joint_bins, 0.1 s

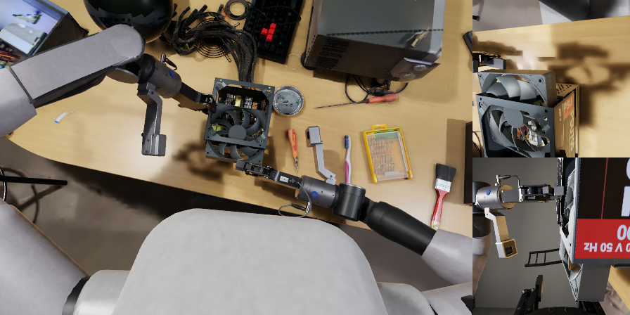R joints 1 58 -59 -111 112 15 30, 235 17 129, 25 97 0, 0 0 -100, 37. L joints -96 52 118 -100 26 -44 -27, 372 105 120, -2 -49 -87, 10 87 -49, 12. Camera 120 25 834, 19 1 -98, 5 -100 0

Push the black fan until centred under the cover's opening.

129 127 128 129 129 128 127 137 128 128 128 128 128 128 128 0
